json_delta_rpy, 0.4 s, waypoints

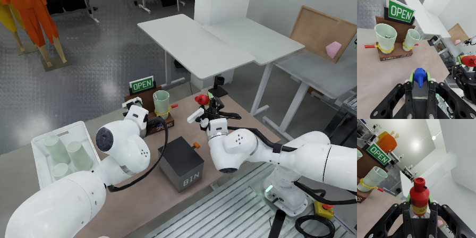R 384 -172 341, 91 -38 16, -36 -52 77, 47. L 417 63 282, 43 -69 -58, -40 -72 57, 36. Camera -182 337 982, 59 -38 -72, -54 -84 1

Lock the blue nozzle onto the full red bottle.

{"right": {"position": {"x": 43.2, "y": 29.4, "z": 26.8}, "rotation": {"roll": -11.5, "pitch": 1.7, "yaw": 11.3}, "grip": 0.08}, "left": {"position": {"x": 3.9, "y": -37.4, "z": 57.8}, "rotation": {"roll": -11.0, "pitch": -6.5, "yaw": -2.6}, "grip": 0.00}}
